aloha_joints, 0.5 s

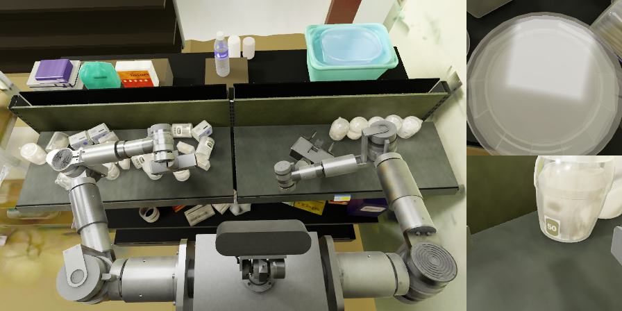R joints -16 86 -16 -94 13 126 121, 536 -321 53, 75 -61 -25, -63 -78 0, 80. L joints 1 65 -12 -111 106 -103 87, 407 261 93, 32 6 -94, 18 -98 0, 63. Camera -47 39 1086, 45 1 -89, -2 -100 -2
[0.019, 1.142, -0.205, -1.944, 1.856, -1.793, 1.513, 0.78, -0.281, 1.506, -0.277, -1.637, 0.222, 2.194, 2.109, 1.00]

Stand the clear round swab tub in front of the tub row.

[-0.110, 1.289, -0.240, -1.731, 1.774, -1.819, 1.582, 0.71, -0.169, 1.668, -0.363, -1.826, 0.218, 2.089, 2.069, 0.98]
